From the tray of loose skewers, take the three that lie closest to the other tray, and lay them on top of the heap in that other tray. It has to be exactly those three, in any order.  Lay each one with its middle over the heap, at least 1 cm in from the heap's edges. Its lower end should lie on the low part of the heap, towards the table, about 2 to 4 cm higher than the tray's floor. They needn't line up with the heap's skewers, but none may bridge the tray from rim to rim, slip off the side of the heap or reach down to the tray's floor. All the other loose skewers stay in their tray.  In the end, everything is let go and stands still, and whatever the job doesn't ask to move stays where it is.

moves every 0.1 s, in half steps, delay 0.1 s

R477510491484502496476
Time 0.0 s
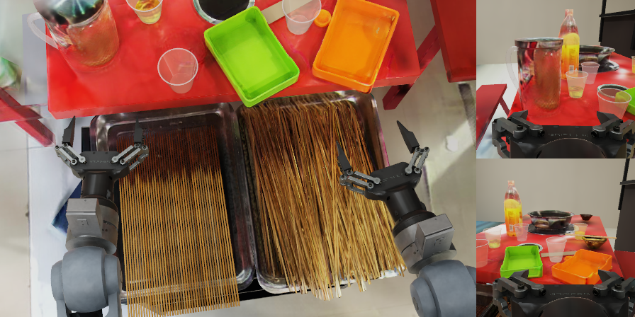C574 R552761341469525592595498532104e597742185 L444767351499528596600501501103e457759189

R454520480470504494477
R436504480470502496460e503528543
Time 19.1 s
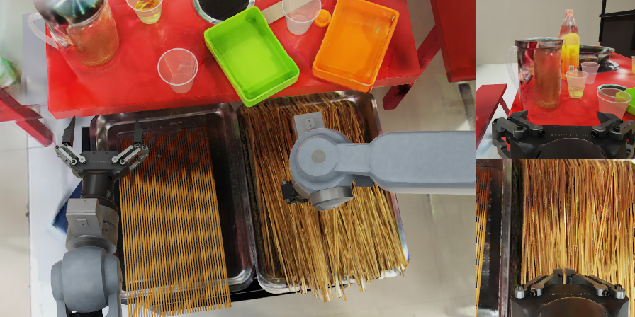C574 R531798318500600504599500516005e616696306 L444767351499528596600501501103e457759189

R512524497
R516526500
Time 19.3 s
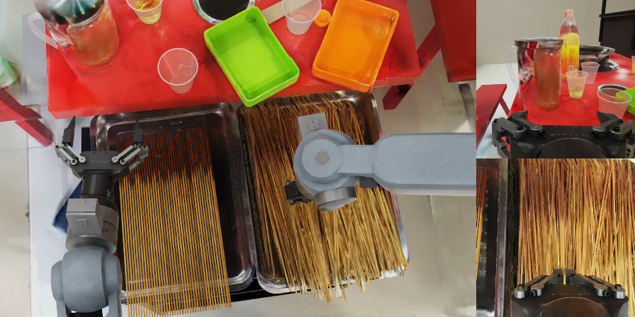C574 R532800318499600504599500517005e617696305 L444767351499528596600501501103e457759189

R514522502e504496498
R512518501e502494500
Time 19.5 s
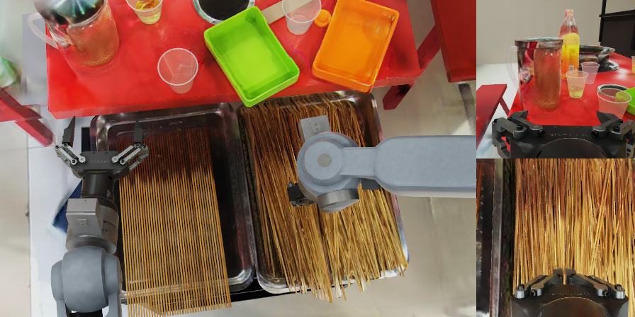C574 R533803318499600504599500517005e617696305 L444767351499528596600501501103e457759189

R509514505
R509514507
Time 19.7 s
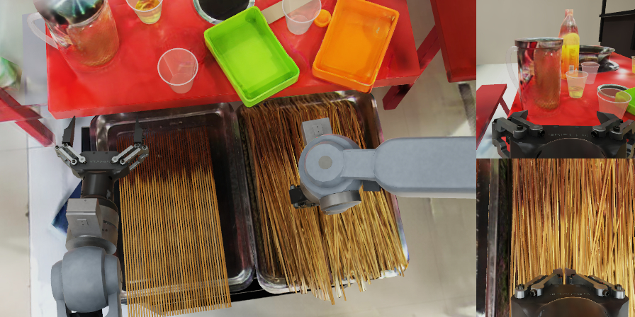C574 R533804318499600504598500517005e617696305 L444767351499528596600501501103e457759189

R509514505
R510514501
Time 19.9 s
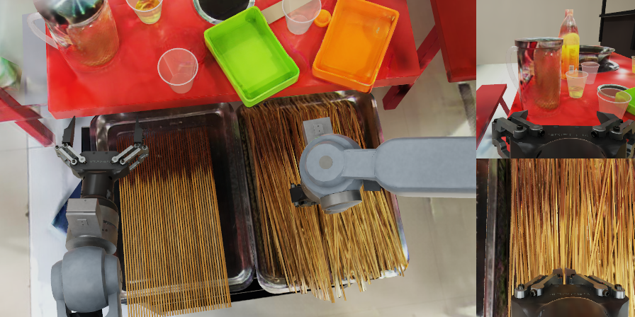C574 R534805318499600504599500517005e618696305 L444767351499528596600501501103e457759189

R506510501
R506506501
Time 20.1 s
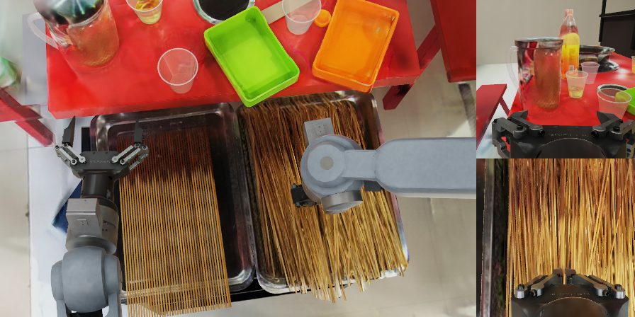C574 R534806318499600504599500517005e618697305 L444767351499528596600501501103e457759189

R504504500
R504502500
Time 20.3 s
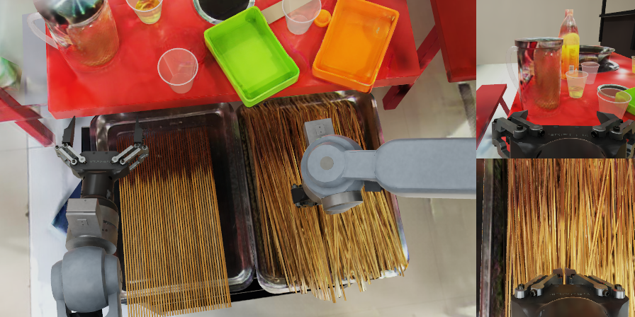C574 R535806319499600504599500517005e618697305 L444767351499528596600501501103e457759189

R504502500
R504502500
R504502500
R504502500
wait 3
R500502500500500500514
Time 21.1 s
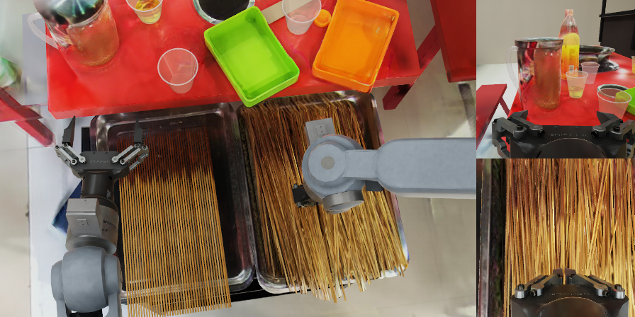C574 R535806319499600504599500517005e618697305 L444767351499528596600501501103e457759189

R500502500500500500512
R500500500500500500509
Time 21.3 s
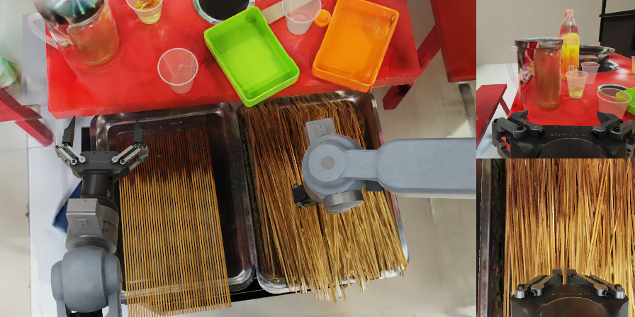C574 R535806319499600504599500517014e618697305 L444767351499528596600501501103e457759189

hold
hold
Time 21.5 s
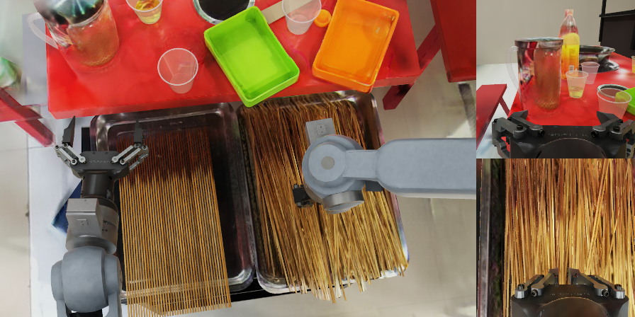C574 R535806319499600504599500517015e618697305 L444767351499528596600501501103e457759189

hold
hold
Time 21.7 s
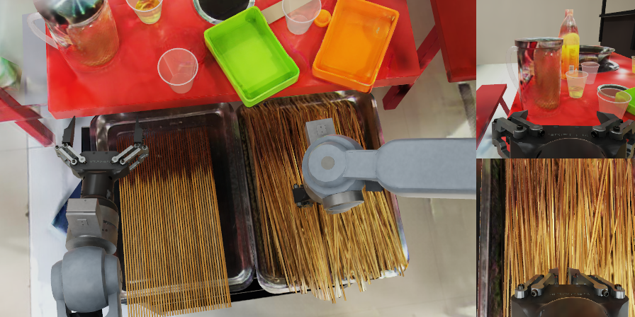C574 R535806319499600504599500517015e618697305 L444767351499528596600501501103e457759189

R498474500
R498450500
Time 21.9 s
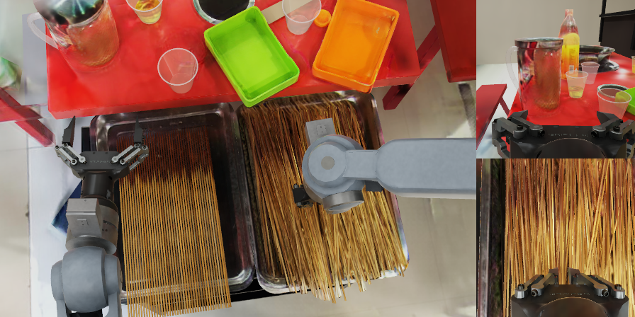C574 R536805318500600503599499516015e618696305 L444767351499528596600501501103e457759189

R494414503
R496394502
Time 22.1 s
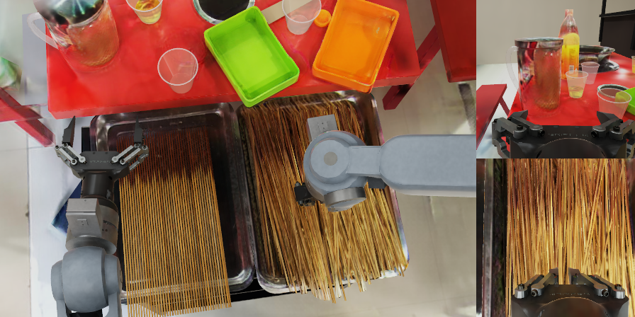C574 R536797318500600503599499516015e620692304 L444767351499528596600501501103e457759189

R493430505
R493478505
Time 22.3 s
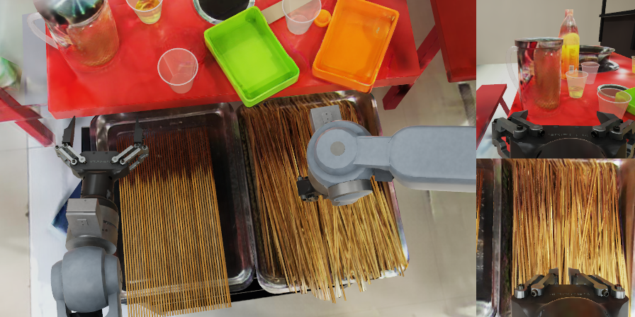C574 R535789319499600504599500517015e621690304 L444767351499528596600501501103e457759189

hold
hold
